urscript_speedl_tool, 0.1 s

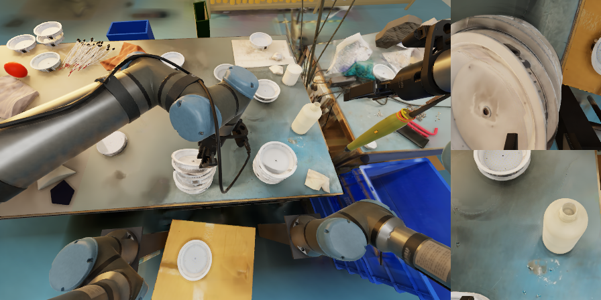R 401 340 334, -6 87 48, 99 2 10, 87. L -62 516 198, -32 92 -23, 27 -15 -95, 35. Camera 766, 4 91 42, 100 -4 0

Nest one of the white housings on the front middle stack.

speedl(in_tool([0.000, 0.000, 0.000, 0.00, 0.00, 0.00]), a=5) # right
rq_move(2) # right
speedl(in_tool([0.002, 0.004, 0.019, 0.00, 0.00, 0.00]), a=5) # left
rq_move(154) # left
